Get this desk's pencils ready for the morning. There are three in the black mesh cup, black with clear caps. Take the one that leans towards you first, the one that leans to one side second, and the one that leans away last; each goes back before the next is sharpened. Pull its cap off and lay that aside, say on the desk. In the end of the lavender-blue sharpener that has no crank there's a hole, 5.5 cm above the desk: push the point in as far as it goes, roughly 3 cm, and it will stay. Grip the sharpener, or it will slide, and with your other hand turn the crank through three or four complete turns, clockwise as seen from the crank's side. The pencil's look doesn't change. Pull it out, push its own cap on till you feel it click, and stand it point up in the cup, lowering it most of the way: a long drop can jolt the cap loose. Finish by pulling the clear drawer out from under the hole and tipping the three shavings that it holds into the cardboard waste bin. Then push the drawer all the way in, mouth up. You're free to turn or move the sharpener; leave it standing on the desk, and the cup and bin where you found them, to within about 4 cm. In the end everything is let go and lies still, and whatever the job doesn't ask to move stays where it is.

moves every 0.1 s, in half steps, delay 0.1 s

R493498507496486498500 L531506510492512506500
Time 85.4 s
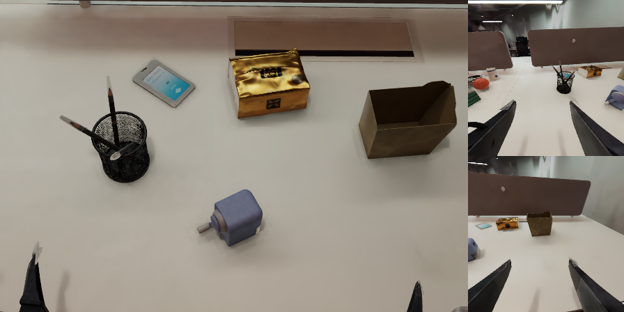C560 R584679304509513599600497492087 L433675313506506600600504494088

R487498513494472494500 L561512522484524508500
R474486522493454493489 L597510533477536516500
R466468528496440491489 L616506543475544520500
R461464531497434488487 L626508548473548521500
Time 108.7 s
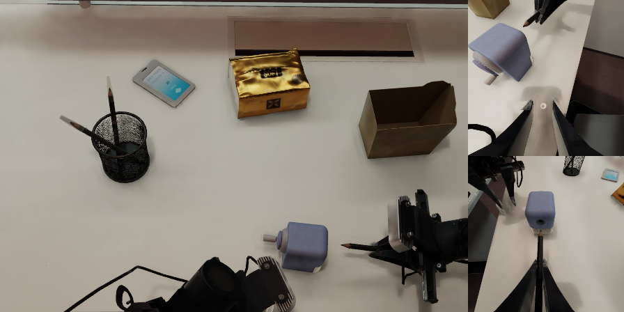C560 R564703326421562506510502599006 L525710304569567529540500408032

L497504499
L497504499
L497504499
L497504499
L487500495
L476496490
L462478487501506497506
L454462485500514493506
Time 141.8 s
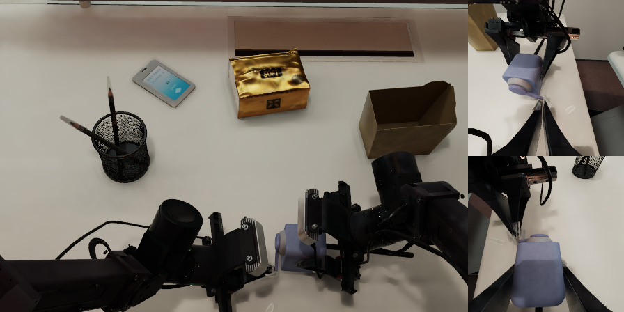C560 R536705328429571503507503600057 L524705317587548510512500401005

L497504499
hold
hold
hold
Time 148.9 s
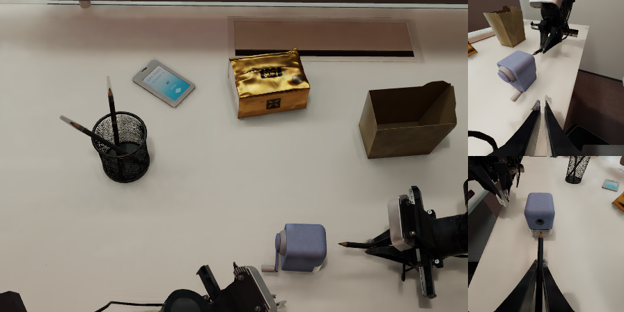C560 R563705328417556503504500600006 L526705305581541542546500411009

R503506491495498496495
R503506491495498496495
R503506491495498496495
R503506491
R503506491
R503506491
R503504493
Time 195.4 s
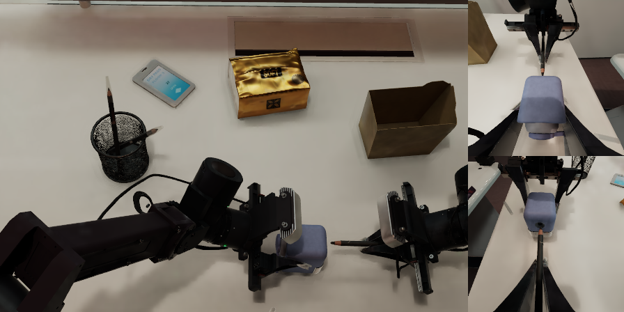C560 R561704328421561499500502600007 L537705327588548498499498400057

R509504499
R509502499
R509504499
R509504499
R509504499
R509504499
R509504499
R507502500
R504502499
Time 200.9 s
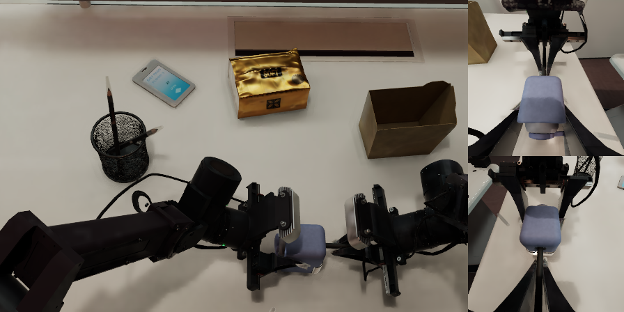C560 R550705327421562499501502600007 L536705327588548497498497400057

R503500501
R509500499
R507500500
R506500498
R504500499
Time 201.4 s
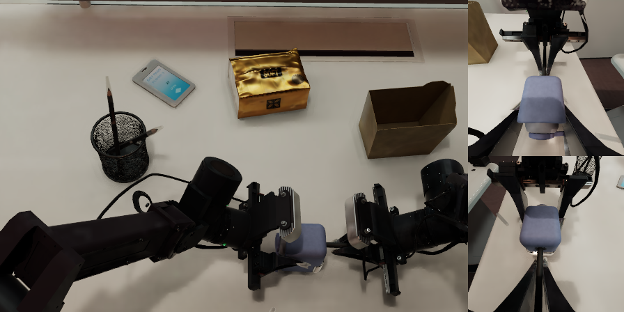C560 R550705327422562500501502600007 L536705327588548498499498400057

R503500498
R503500498
R504500499
R503500498
R503500498
R504500499
R504500499
R503500498
R503500498
R503500498
R503500498498502501540 L499500498500500500521
R503500498498502501540 L500500500500500500521
R507502500499502498540 L497502499500500500515
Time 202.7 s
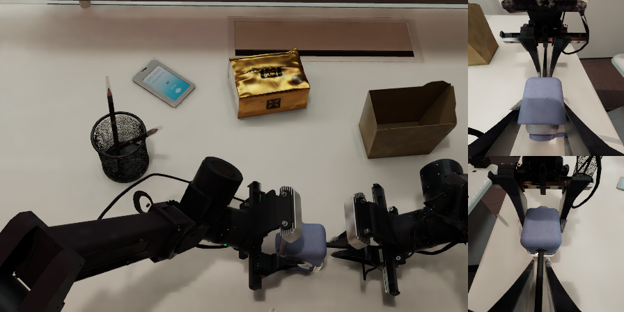C560 R549705327421561499500502600026 L537704327588547498499499400068

R514504503499502496540 L492508498
R517504503499502496539 L489510498496498505500
R517504503499502496524 L488512496494500506500
R515506504501502494508 L488512496494500506500
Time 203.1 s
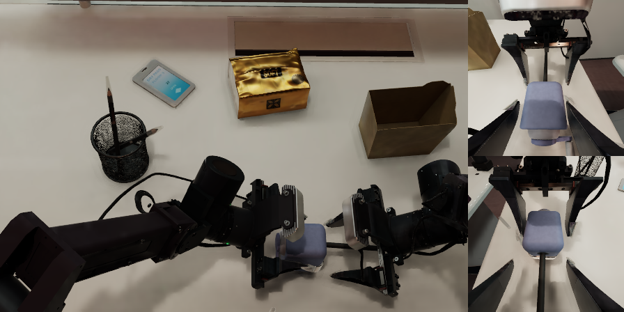C560 R548705327420560498500503600083 L538703328589546499499501400076

R515506504 L489512495495500503500
R515506504 L491510497
R517506503 L491510497
R517506503500506490500 L463498496493500504500
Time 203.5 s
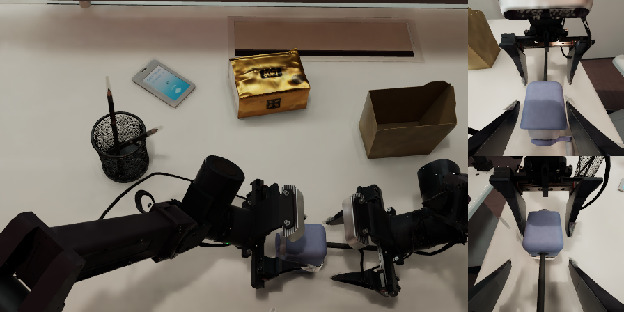C560 R548705327420560498500503600087 L538703328589547499499501400076

R519508504501508487500 L435484496493500504500
R519508504501508487500 L442484496495500503500
R521510505500508486500 L443486498497494502487
R521510505499510484500 L437494489495490503487
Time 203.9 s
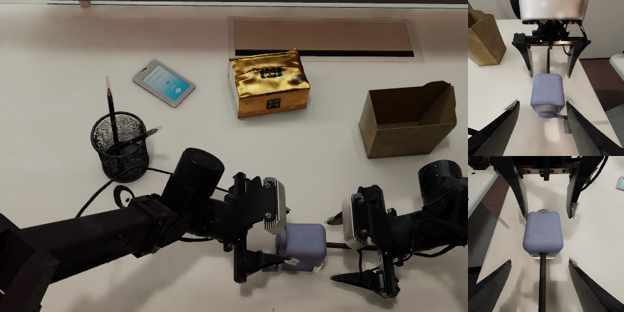C560 R548704326422562501503502600087 L530700329588547501500501400074

R523510506499510481500 L439498495495482503473
R523510506500512478500 L451502502496476501479
R509510506500508483500 L464506493494478502468
R493508507501506487500 L468504485494482502479
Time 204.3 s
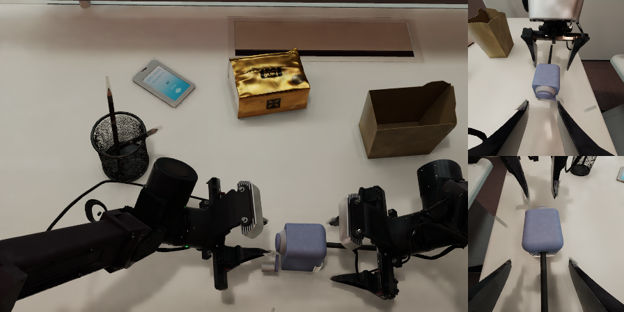C560 R548704326426567503507503600087 L522699327588547509510500401041

R480508509500506490500 L474496476497488502472
R478508510500506490500 L482496469497494502482
R483506511502506492500 L485498471495496503491
R491508511502506492500 L487504485495498503500
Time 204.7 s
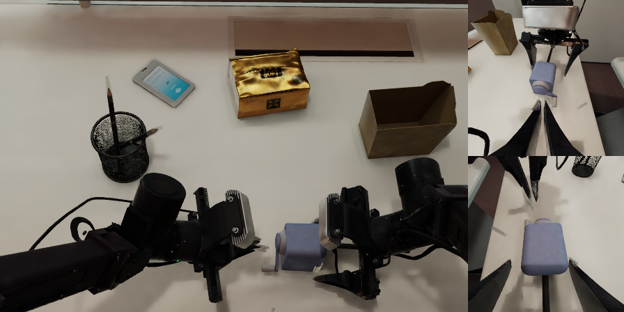C560 R541704326427568503507503600087 L519697323587547514516501401006

R496506512502506492500 L488508493495498503500
R499508513502506492500 L489512495495498503500
R502506513502506492500 L489512495495498503500
R503506512503506491500 L489510495495498503500
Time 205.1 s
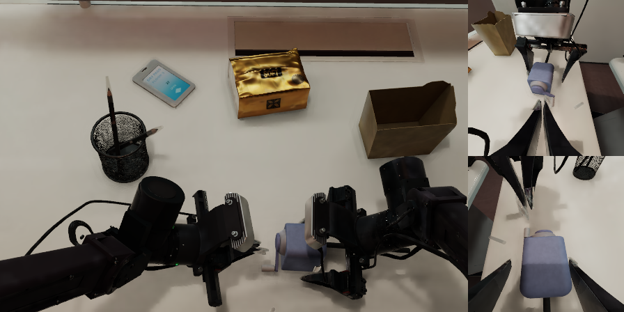C560 R537704326427569503507504600087 L519696323587547515516501401005

R503506512503506491500 L491510497495498503500
R509506513504506492500 L491510497495498503500
R513508513504504492500 L489510495495498503500
R518508512503504493500 L491510497495498503500
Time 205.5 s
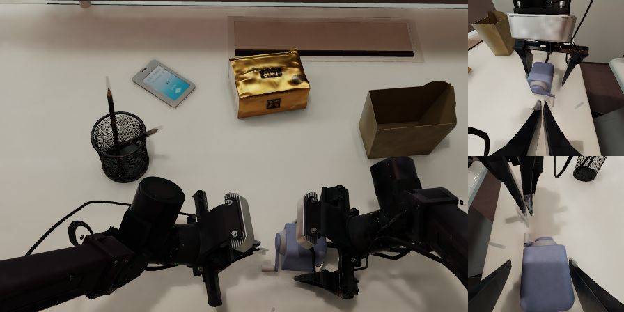C560 R535704326428569503508504600087 L519696323587547515516501401005

R516506513503504493500 L491510497495498503500
R513502513503504493500 L489510495495498503500
R513502513502504492460 L489510495495498503500
R515504512502504492460 L489510495495498503500
R518506512502506492471 L491510497495498503500
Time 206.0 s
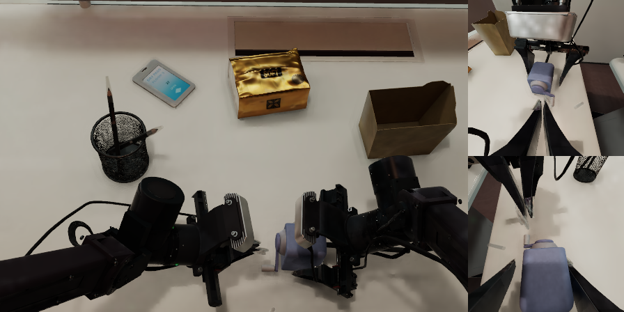C560 R534704326428569503507504600066 L519696323587547515517501401005

R518508509502506492489 L491510497495498503500
R519508511503506493489 L492508498
R519508511503504493489 L491508497
R519508511502504492490 L491508497
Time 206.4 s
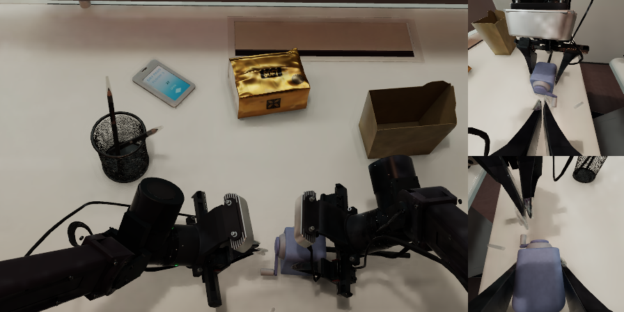C560 R534704326428569503508504600057 L519697322587547515517501401005

R518508509502504492490 L492508498
R519508511503504493490 L492508498
R519508511503504493490 L492508498
R519508511503504493490 L492508498
R518508509503504493490 L492508498
R517508510503504493490 L492510498
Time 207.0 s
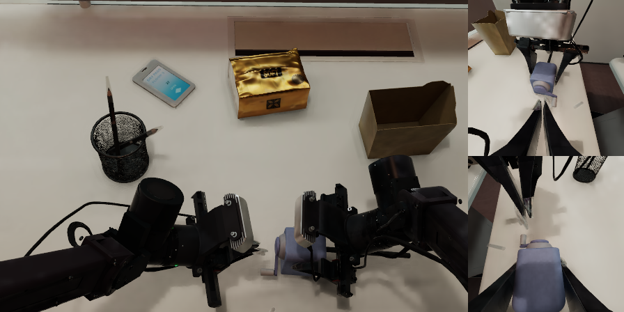C560 R534704326428569503508504600057 L519697322587547515517500401005

R517508510503504493490 L493508497
R519508511503504493490 L496504498
R519508511503504493490 L497502499
R519508511503504493490 L497502499
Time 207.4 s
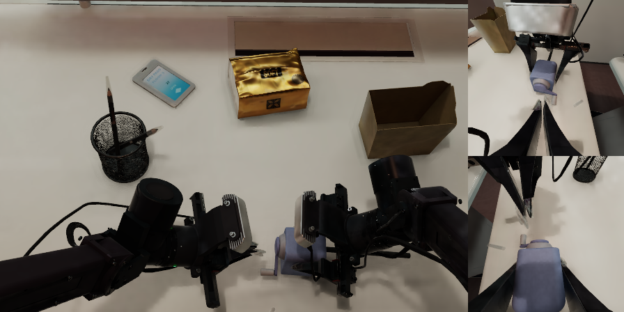C560 R534704326428569503508504600057 L518697322587548515517499401005

R517508510503504493490
R517508510503504493490
R516508509503504493490
R516508509503504493490
R516508509503504493490
R516508509503504493490
R516508509503504493490
R516508509503504493490
R516508509502504492490
R516508509502504492490
R513508508503502493490
R513508508503502493490
R508504504501502497490 L510506472500504500500
R500500500500500500490 L518512444498508501500
L535508455500508500500
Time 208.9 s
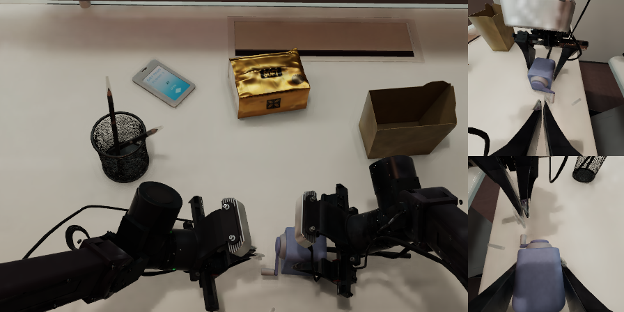C560 R534704326428569503508504600057 L518699319586549513516498401005

L543502485
L531530506
R504500502 L513562505
L502550503
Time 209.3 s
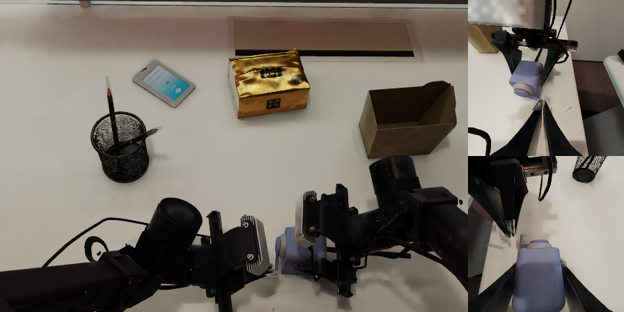C560 R534704326428569503508504600057 L524702315587549511513498401005

L503540522
L506540544
L505536562
L505516572
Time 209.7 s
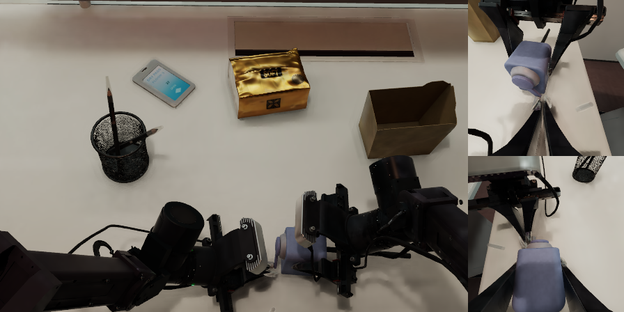C560 R534704326428569503508504600057 L524712320586550512515497401005

L508496572
L504500567
L503488551
L503474537
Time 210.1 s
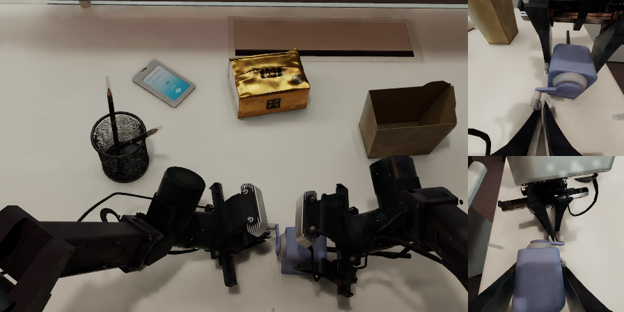C560 R534704326428569504508504600057 L525712335586548513516499401005

L504452517
L503440505
L504428488
L503422476
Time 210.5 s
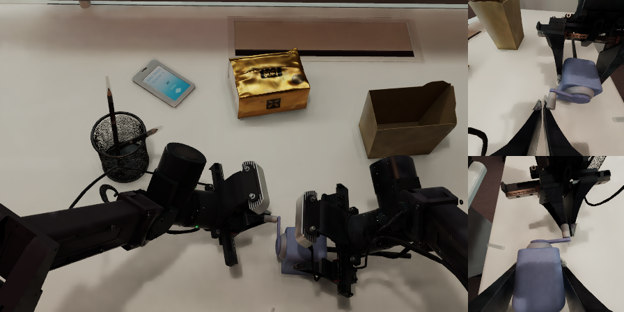C560 R534704326428569504508503600057 L524704339586550513516498401005

L504440452
L502460431
L501488420
L502498421
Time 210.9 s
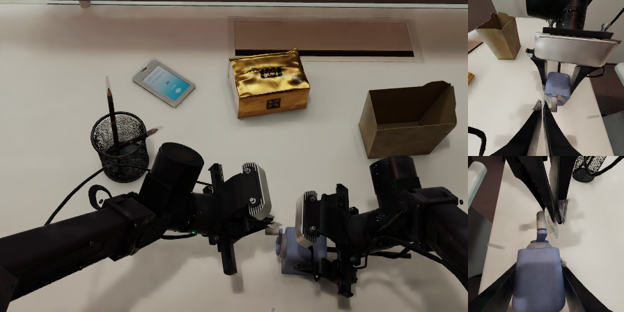C560 R534704326428569504508504600057 L524693330586549511514498401005

L503498454
L503512462
L500530457
L503548462
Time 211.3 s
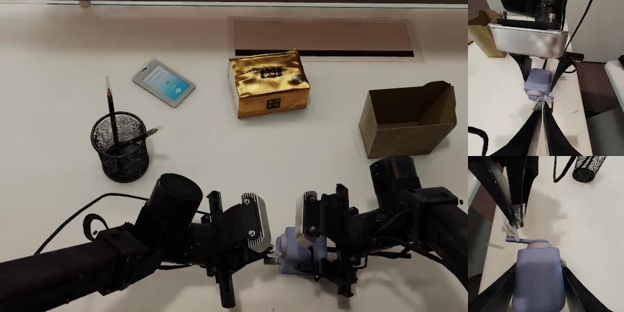C560 R534704326428569503508503600057 L524696319586549511514498401005

L506546484
L506542501
L504528499
L503522505
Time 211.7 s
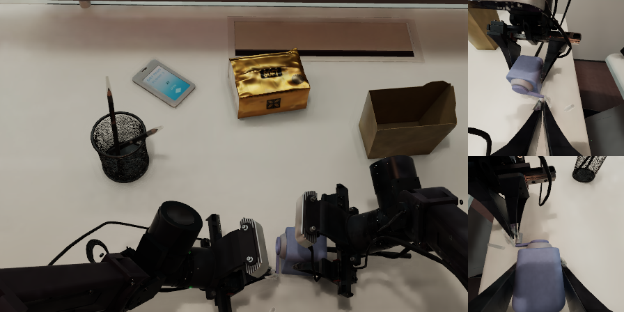C560 R534704326428569503508503600057 L523704315586549511514498401005

L504520509
L502524511
L504518509
L506512508
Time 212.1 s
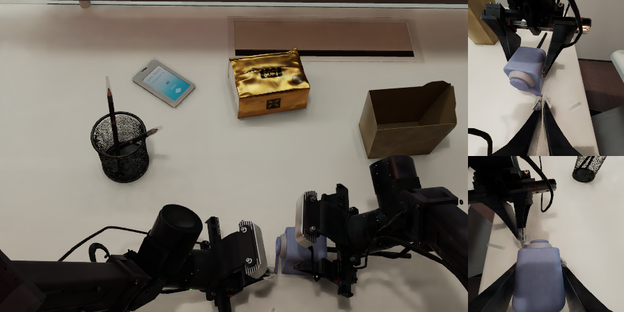C560 R534704326428569503508503600057 L523708316586550512515498401005

L506510508
L504512507
L504514507
L505508504
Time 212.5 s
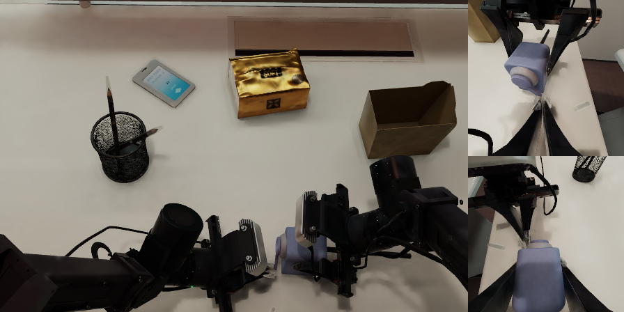C560 R534704326428569503508503600057 L524711318586549512515498401005

L504502502
L504498499
L504498499
L504500499
L503500498
L504498499
L504498499
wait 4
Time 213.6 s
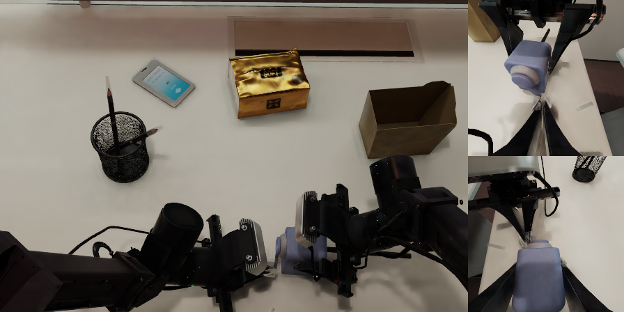C560 R534704326428569503508503600057 L524711319586549512515498401005

hold
hold
hold
L502508528
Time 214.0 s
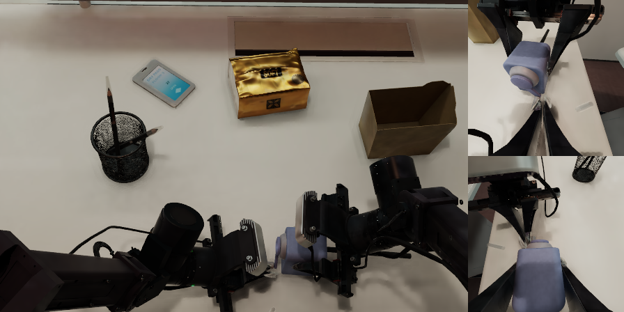C560 R534704326428569503508503600057 L524711318587549512514499401005

L502514557
L499512573
L497508574
L500492560
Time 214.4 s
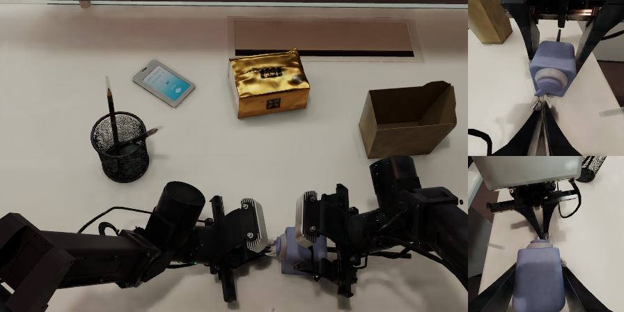C560 R534704326428569504508503600057 L525712329587547512514499401005

L499482552
L499462530
L499450513
L498436497
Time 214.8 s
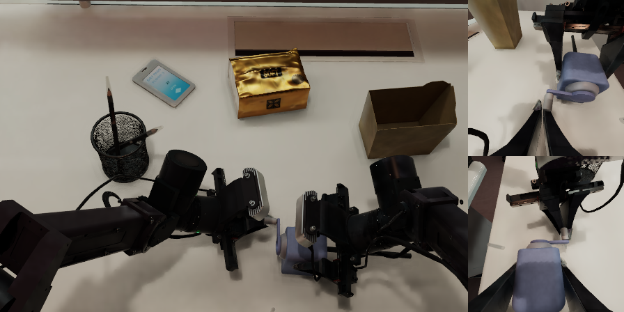C560 R534704326428569504508503600057 L525708339587548512514499401005

L499422491
L498430465
L498446443
L497472425
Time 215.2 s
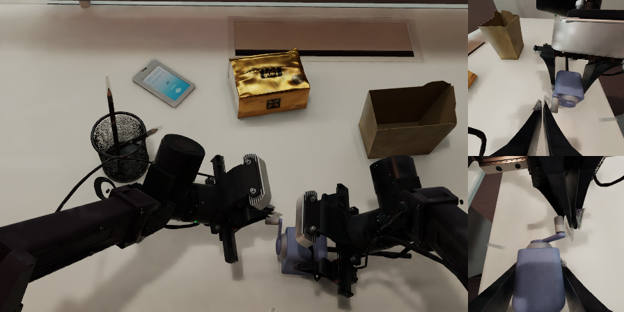C560 R534704326428569504508503600057 L525695336587548512513500401005

L495490421
L496498452
L499506460
L496518452
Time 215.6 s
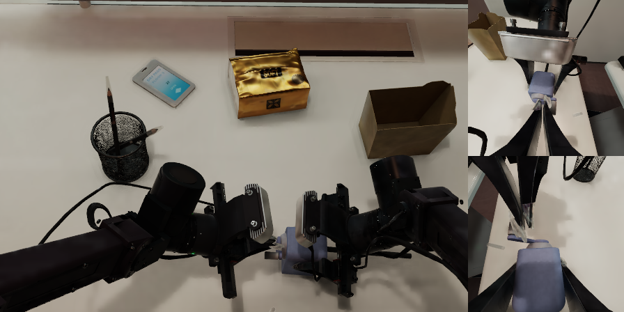C560 R534704326428569504508503600057 L525694323587548510512498401005

L498538453
L499542474
L498542494
L499528496
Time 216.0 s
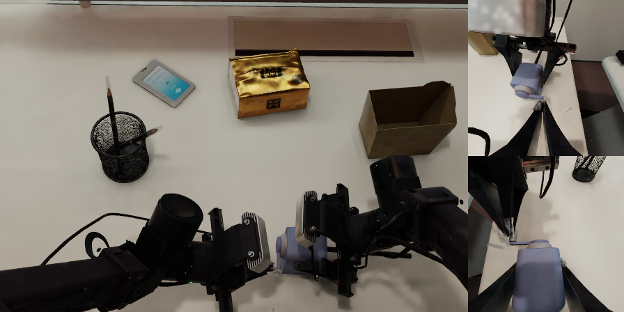C560 R534704326428569504508503600057 L524700315587548510512499401005

L499522503
L501520509
L498526508
L497522507
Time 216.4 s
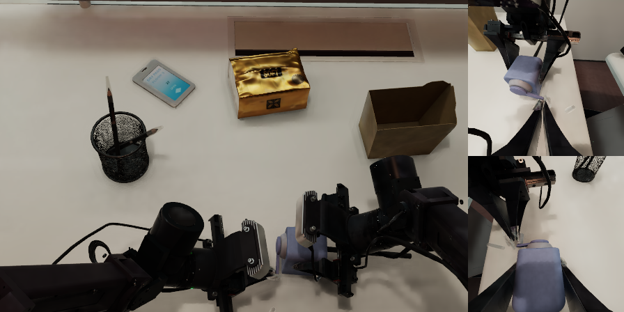C560 R534704326428569504508503600057 L524705315587548511513499401005

L497518507
L497518507
L498518504
L498516504
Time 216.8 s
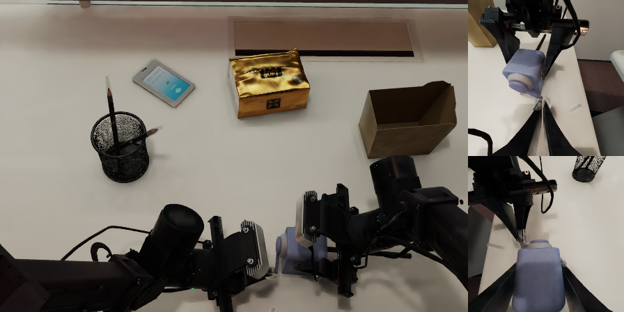C560 R534704326428569504508503600057 L524708316587548511514499401005

L499510503
L498506501
hold
hold
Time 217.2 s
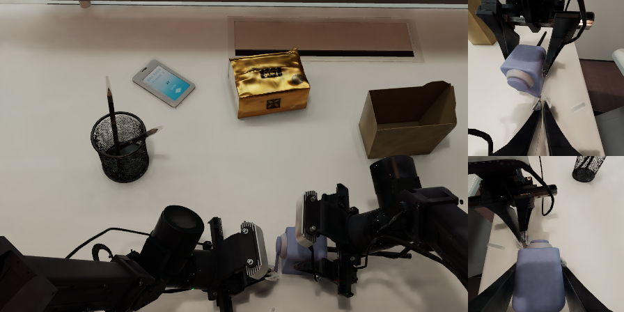C560 R534704326428569504508503600057 L524710317587548511514499401005

hold
L499514527
L500526553
L500522572
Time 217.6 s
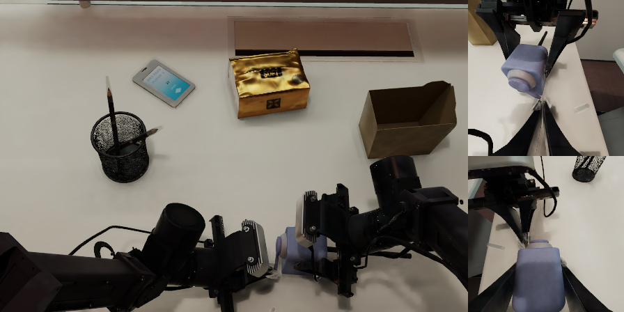C560 R534704326428569504508503600057 L525711319587548511513499401005

L500508575
L503494565
L500488560
L499474542
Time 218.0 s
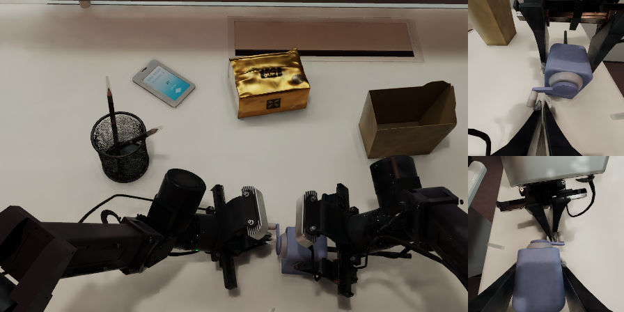C560 R534704326428569504508503600057 L525712334587548512514499401005

L498458523
L501440504
L502424499
L500424478
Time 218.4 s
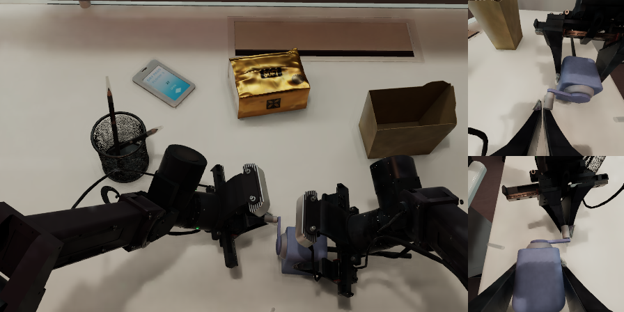C560 R534704326428569504508503600057 L525705339586549512515498401005

L498432458
L499456433
L497478425
L498492451
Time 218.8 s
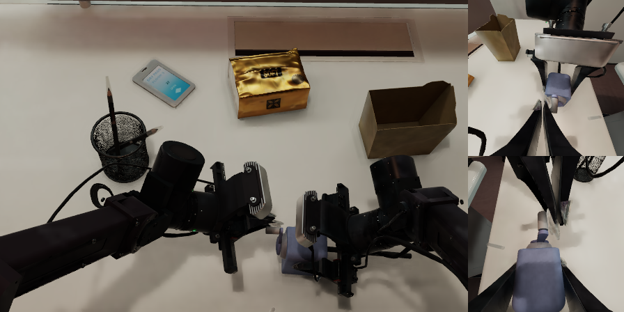C560 R534704326428569504508503600057 L525694330587548511513499401005

L499500455
L496506447
L500504457
L503520469
